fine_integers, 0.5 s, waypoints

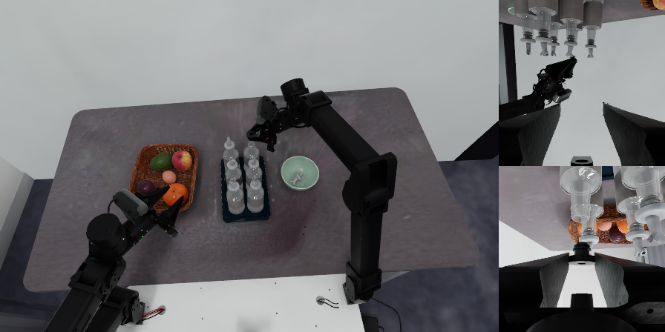R 444 -62 207, 14 75 -64, -98 19 1, 28. L 243 161 245, 74 -65 -15, 65 75 -5, 49. Camera -93 -15 920, 51 -3 -86, -9 -100 -1
44448,-6206,20651,-15119,18320,7125,2766,24320,16066,24490,5769,16615,-5708,4932

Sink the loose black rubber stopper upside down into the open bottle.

44512,-6183,18789,-15657,17928,7332,0,24292,16061,24495,5790,16606,-5711,4950
